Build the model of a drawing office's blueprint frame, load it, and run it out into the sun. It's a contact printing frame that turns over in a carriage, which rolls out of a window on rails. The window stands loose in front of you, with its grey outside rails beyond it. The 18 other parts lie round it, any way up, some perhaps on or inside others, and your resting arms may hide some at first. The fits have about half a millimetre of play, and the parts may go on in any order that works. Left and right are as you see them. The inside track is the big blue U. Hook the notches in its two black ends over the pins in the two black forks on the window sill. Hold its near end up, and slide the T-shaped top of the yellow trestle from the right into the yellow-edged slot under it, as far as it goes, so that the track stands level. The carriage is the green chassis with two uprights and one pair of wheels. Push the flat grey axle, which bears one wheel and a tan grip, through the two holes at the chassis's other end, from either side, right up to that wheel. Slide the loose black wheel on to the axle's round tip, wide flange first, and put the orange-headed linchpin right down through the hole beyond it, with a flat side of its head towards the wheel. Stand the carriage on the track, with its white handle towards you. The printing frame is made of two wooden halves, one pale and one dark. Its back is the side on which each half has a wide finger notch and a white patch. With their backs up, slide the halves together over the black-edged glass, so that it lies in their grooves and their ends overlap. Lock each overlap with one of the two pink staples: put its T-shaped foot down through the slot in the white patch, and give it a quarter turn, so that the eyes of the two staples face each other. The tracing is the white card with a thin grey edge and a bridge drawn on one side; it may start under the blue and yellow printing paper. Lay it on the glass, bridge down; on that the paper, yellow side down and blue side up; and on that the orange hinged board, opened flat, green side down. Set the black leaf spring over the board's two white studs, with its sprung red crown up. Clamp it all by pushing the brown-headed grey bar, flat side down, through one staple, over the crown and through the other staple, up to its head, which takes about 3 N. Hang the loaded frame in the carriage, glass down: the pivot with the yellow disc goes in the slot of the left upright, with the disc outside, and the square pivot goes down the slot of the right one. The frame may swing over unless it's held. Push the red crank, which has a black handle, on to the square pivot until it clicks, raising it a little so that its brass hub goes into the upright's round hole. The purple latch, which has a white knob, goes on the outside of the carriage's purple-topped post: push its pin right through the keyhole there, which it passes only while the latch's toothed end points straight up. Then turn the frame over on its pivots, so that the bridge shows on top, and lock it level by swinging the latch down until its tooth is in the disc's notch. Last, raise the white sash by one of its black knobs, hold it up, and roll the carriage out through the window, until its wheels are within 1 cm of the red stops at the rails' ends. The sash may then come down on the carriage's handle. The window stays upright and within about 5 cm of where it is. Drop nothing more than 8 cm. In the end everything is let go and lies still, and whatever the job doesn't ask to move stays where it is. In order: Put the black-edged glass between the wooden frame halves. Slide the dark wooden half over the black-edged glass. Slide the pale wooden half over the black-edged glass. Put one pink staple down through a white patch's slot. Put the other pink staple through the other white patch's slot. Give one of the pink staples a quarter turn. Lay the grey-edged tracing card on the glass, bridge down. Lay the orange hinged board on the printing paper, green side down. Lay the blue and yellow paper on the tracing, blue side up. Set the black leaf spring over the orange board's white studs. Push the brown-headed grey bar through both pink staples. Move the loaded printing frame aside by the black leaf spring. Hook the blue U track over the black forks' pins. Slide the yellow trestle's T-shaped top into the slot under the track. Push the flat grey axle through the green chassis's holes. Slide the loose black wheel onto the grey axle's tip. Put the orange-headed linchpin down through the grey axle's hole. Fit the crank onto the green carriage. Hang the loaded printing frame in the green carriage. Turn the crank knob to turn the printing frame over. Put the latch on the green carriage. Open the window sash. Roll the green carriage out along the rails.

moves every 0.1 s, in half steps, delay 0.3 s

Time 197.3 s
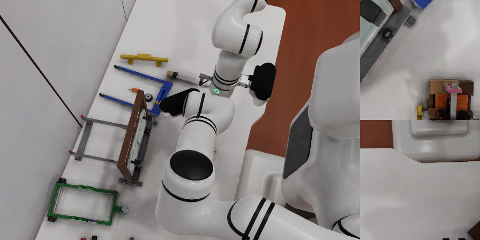C568 R522721340492599493470491405015e544618392 L513732315499600500592500539025e504617273

L500502496
L500502496
L500502496
L500502496
L500502496
L500502496
L500502496
L500502496
L500502496
L500502496500500500475
L500502496500500500475
L500500498500500498487
L500500498500500498488
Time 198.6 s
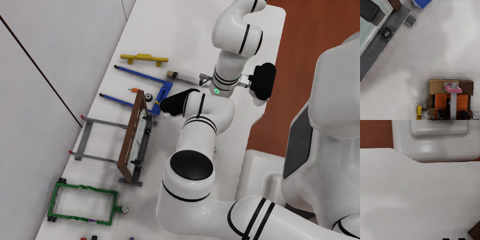C568 R522721340492599493470491405015e544618392 L513732314499600500592500539013e503618273

L500500498500500500488
hold
hold
hold
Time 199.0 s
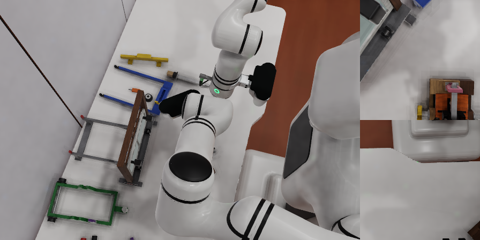C568 R522721340492599493470491405015e545618393 L513732314500600501592500539013e503618272

hold
R491500511498516500500 L498478494498498500490
R484498525498532500500 L497458488498494500490
R480496529498538500500 L482466471502480500490
R482496529498538500500 L471486450502468500490
R482498529496538500500 L466498436500466502490
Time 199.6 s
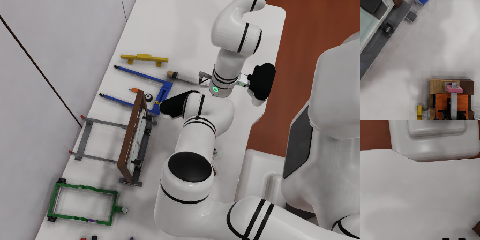C568 R521721343491599493459490409015e546618394 L513729312500600499591500540013e502616270

R484498529496538502500 L470498442502466500490
R482498529498538502500 L470500442502466500490e478502431
R482498527498536502500e507490508 L466500440502464502490e481504427
R482496529498536502500e505488508 L470500438502466500490
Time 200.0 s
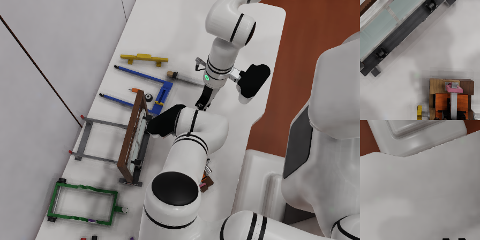C568 R517720349489599494435489425015e549617397 L508728301500600500580500560013e497612260

R480496529498536502500 L470500438502466500490
R478496527498538502500 L468500436500464500490
R482498527498536502500 L472500440500466500490
R491498517498520502500 L480498465502478502490
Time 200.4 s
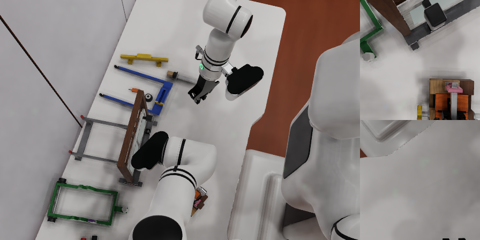C568 R513720355487599496417487445015e551616399 L502728287500600500562500579013e494611248

R491498517498520502500 L484504473502484500490
R487498519498526502500 L486510475502484500490
R487498517500522502500 L484510471500484500490
R489498519500522502500 L493510490502492500490e503516482
